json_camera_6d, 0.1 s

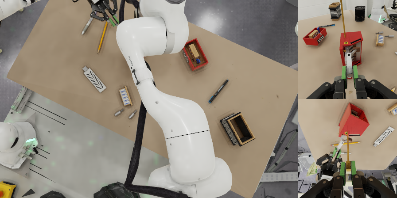R -53 -251 950, -32 0 95, -34 93 -12, 9. L -139 -316 1108, 60 76 25, -77 64 -8, 10. Camera 1181, 0 -13 -99
{"right": {"position": [-0.053, -0.251, 0.950], "rotation": [0.884, 0.363, 0.296, -0.342, 0.932, -0.120], "gripper": 0.009}, "left": {"position": [-0.139, -0.316, 1.108], "rotation": [0.224, 0.146, -0.964, -0.766, 0.638, -0.082], "gripper": 0.010}}

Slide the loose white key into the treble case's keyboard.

{"right": {"position": [-0.055, -0.250, 0.949], "rotation": [0.883, 0.362, 0.300, -0.341, 0.932, -0.121], "gripper": 0.000}, "left": {"position": [-0.139, -0.316, 1.108], "rotation": [0.224, 0.143, -0.964, -0.765, 0.638, -0.083], "gripper": 0.000}}
